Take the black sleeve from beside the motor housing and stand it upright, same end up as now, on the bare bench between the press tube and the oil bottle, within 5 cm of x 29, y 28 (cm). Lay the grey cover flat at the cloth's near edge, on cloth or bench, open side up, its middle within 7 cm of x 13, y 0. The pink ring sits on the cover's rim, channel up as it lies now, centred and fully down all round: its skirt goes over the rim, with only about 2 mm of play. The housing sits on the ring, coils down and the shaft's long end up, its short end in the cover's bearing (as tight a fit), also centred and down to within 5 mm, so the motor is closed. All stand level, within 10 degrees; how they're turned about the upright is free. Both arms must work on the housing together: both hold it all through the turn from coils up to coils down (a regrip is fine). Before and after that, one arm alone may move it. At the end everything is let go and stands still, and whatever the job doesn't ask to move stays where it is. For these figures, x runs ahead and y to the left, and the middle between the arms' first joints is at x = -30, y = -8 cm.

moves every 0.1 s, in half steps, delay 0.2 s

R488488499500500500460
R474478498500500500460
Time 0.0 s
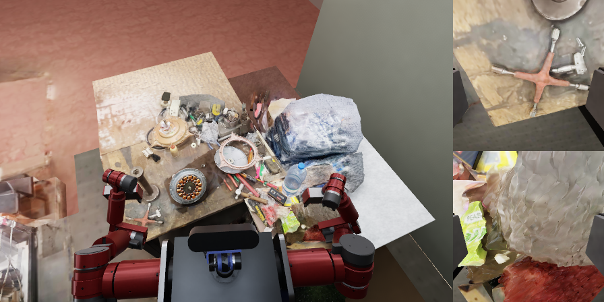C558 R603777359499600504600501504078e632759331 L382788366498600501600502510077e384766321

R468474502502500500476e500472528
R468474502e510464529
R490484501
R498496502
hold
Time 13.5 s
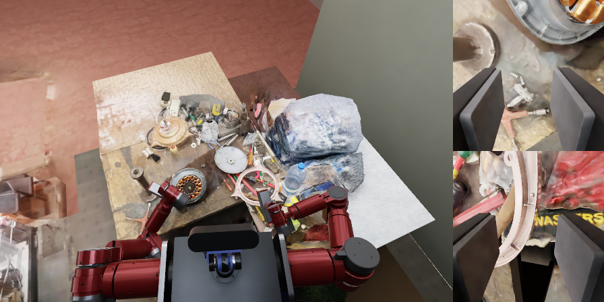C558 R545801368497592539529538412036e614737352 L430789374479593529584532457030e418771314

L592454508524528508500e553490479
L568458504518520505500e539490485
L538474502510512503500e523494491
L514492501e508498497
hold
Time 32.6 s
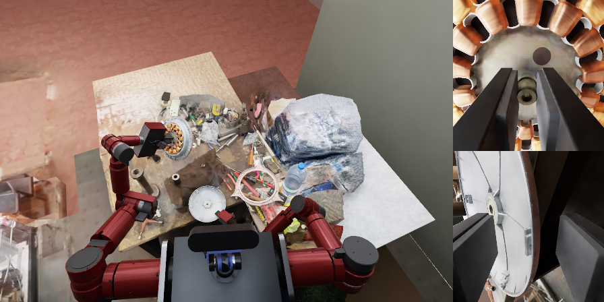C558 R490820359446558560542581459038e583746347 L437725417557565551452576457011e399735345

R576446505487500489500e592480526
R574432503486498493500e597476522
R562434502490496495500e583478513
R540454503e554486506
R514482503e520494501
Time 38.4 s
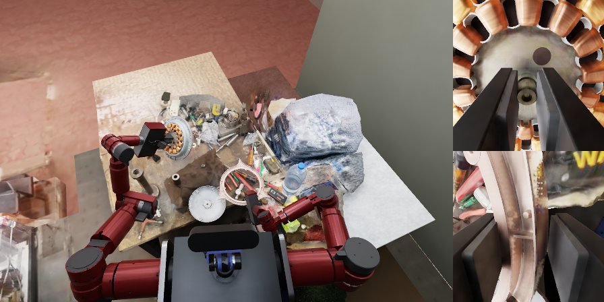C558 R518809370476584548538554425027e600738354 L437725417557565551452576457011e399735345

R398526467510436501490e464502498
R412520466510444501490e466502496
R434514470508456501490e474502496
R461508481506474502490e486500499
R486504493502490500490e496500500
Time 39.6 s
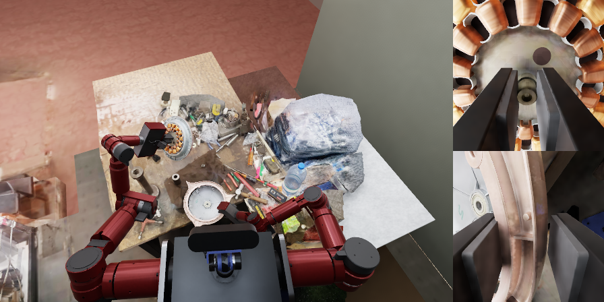C558 R494815361452581535570559460027e592739353 L437725417557565551452576457011e399735345

R506510502e502500500
hold
hold
hold
hold
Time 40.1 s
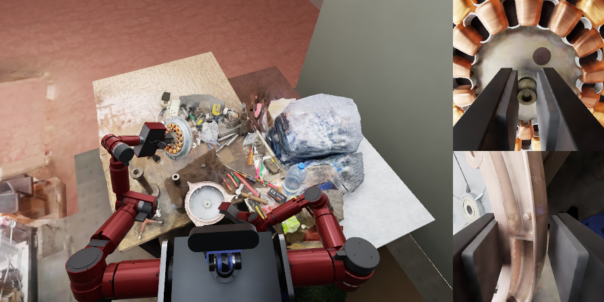C558 R495818362452581535570559460027e592739353 L437725417557565551452576457011e399735345

R500508502e500504498
R500520502e494504498
R500522500e492502497
R500510500e496502500
hold
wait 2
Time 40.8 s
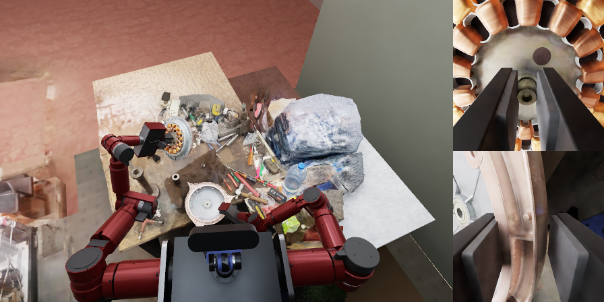C558 R495821362452581535570559460027e592740352 L437725417557565551452576457011e399735345

hold
R500500500502500500514
R500500500502500500511
R500500500500500500507e511518491
Re510518493
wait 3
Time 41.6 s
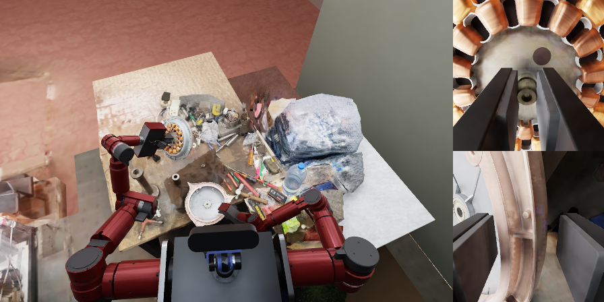C558 R495821362452580535570559460038e593742352 L437725417557565551452576457011e399735345

R506486496e508494503
R519452487e523484510
R527426480e533476514
R523440483e527480510
R508474495e512492505
R500494500
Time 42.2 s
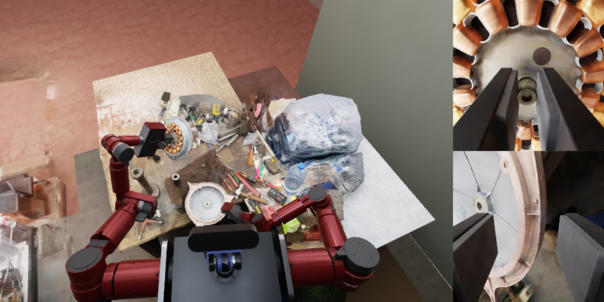C558 R500809359452580535570559460038e597739353 L437725417557565551452576457011e399735345

hold
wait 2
R496496504e500500500
R487486511502500504500e500500500
R473468520503500508500e498500500
R460452533503498510500e494502498
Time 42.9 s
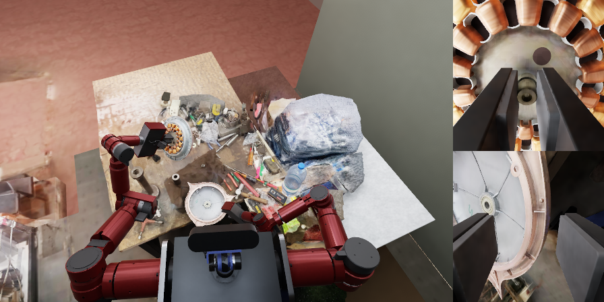C558 R499807360451579536569560461038e598739353 L437725417557565551452576457011e399735345

R449436541505498512500e490504497
R447422551505502516500e488504497
R442410556505502520500e488504497
R446398565505500522500e486506495
R451390569503502522500e484508493
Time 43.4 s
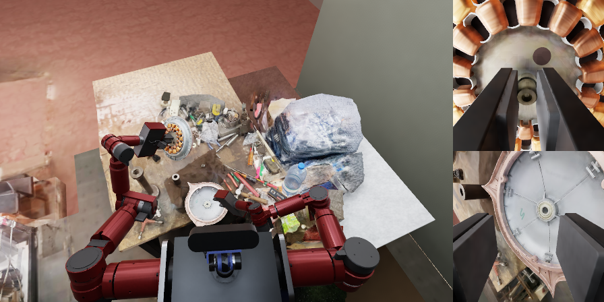C558 R485788373441570540561571464038e595739353 L437725417557565551452576457011e399735345

R459386573502504524500e482510493
R469384576500504528500e482512493
R483388581496506530500e483514491
R495396584494506530500e481514491
R505408584494506530500e479516489
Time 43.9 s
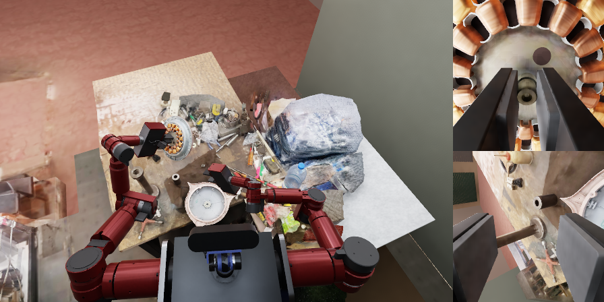C558 R476754396425551542538585464038e590743351 L437725417557565551452576457011e399735345

R515424583492506532500e479518489
R523442580488506531500e479520487
R529460576486506529500e477518486
R530476568484506529500e477520484
R530494560484506529500e477520484
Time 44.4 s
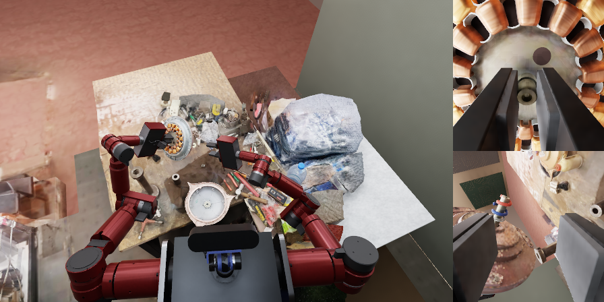C558 R481737417416534543513589456038e585747348 L437725417557565551452576457011e399735345

R527510552484506529500e479520483
R523522544484506527500e479518483
R518532535484504523500e479516485
R512536527485504521500e479514487
R507534518485504519500e481512487
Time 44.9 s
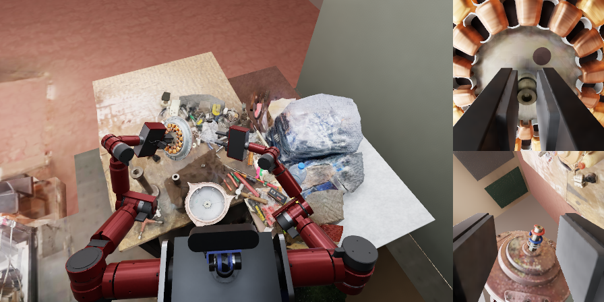C558 R489740431412518544489582444038e580752344 L437725417557565551452576457011e399735345

R503534512487502515500e485510487
R500530506491502511500e489508489
R500522504493502510500e491508491
R500514502496500506500e494504496
R498504500e498502498
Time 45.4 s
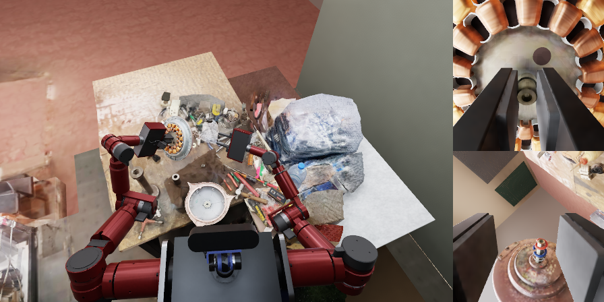C558 R490749434411510545477573436038e576754341 L437725417557565551452576457011e399735345

hold
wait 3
L506498502e498500500
L525494510502500500490e494494504
L551490515e492488505
L571492519504502500490e489482509
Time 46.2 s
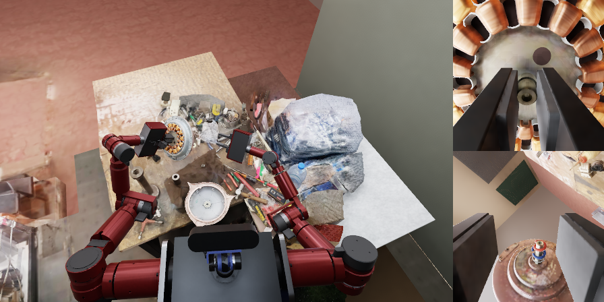C558 R490749434411510544476573436038e576754340 L439724418557564551452577458011e398734345

L585498518e487480509
L591510514e489476511
L594522510e489474511
L588534504e489476509
L574542499498500502490e491478507
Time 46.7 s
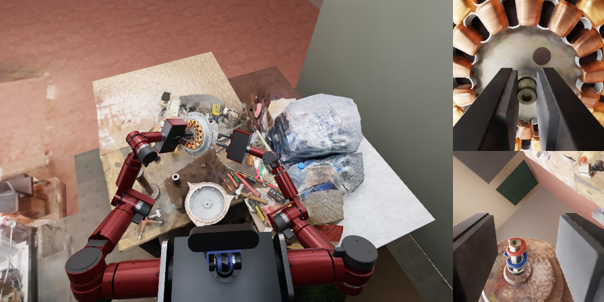C558 R490749434411510544476573436038e576754340 L464725422558563552452578460011e396730347

L558542498496500502490e495480508
L538536498e498484506
L520522499e498492502
L506508500e500496502
hold
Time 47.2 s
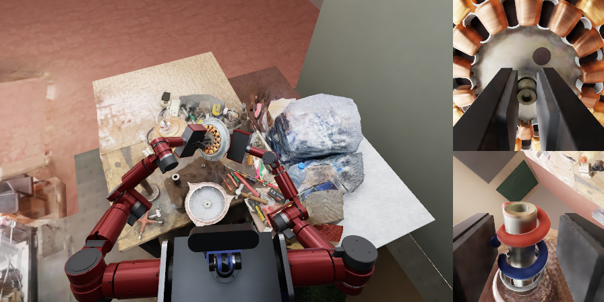C558 R490749434411510544476573436038e576754340 L478735422558564550451577458011e394725349

hold
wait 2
R500500500500500500495
R500500500500500500495
R500500500500500500495
R500500500500500500495
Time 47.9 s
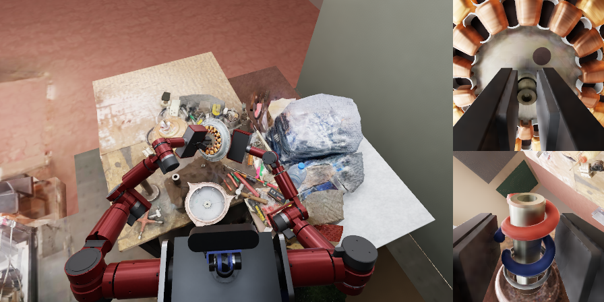C558 R490749434411510544476573436033e576754340 L478735422558564551451577458011e394725349

R500500500500500500495
R500500500500500500495
R500500500500500500495
R500500500500500500495
R500500500500500500495
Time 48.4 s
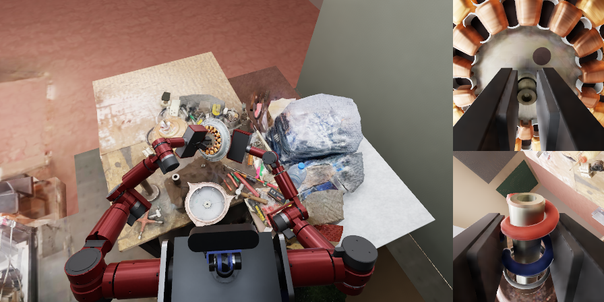C558 R490749434411510544476573436022e575754340 L478735422558564551451577458011e394725349

R500500500500500500495
R500500500500500500495
R500500500500500500495
R500500500500500500495
R500500500500502500495
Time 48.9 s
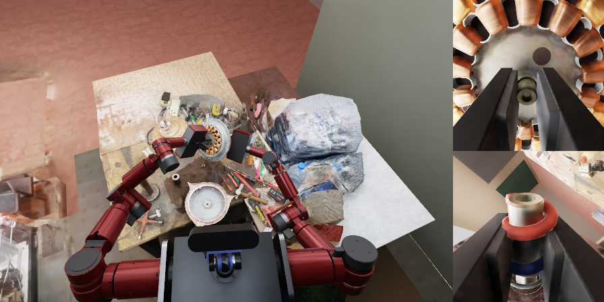C558 R490749434411510544476573436015e575754340 L478734422558564551451577458011e394725349

R500500500500500500495
R500502500500500500508
hold
hold
hold
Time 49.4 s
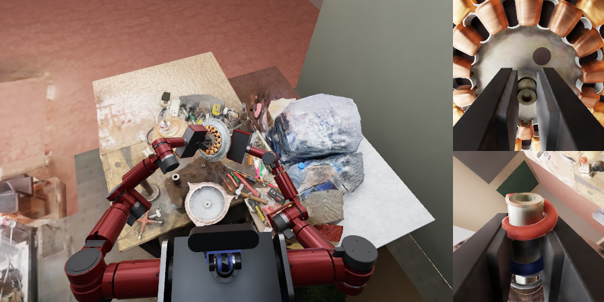C558 R490749434411510545476573436015e575755340 L478734422558564551451577458011e394725349

hold
R500498500 L498500500
R500496502504500498500 L498500500502500498490
R500494504508502497500 L496502500508502497490
R500492504510504495500 L496504500510504495490
R500492504512504493500 L494504500512504495490
R500490504514504493500 L492504499514504493490e487542485
